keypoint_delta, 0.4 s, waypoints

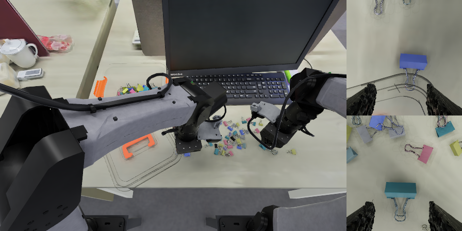R 309 514 213, 0 100 -1, 74 1 67, 53. L 32 507 193, 1 100 3, 15 3 -99, 50. Camera 564, -1 86 50, 100 1 0

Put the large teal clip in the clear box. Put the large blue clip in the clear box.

R500500500504500503497500497 L517507498489498496500502488
